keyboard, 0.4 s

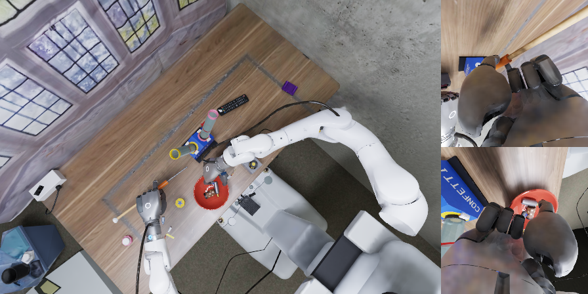R -4 1030 21, 30 93 -23, 94 -33 -13, 39, tips -51 -136 237, -47 -186 237, -17 -140 135, 2 -140 134, 18 -144 125. L -254 971 -2, -16 90 40, -52 -42 74, 15, tips -56 152 225, -56 177 225, -28 144 137, -6 147 132, 11 152 128. Camera 1123, 0 98 17, 100 0 0

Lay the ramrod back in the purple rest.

R> d19 r6 w32 k7 e9 l3 z3 L> d36 r8 w13 k2 e2 j1 x15
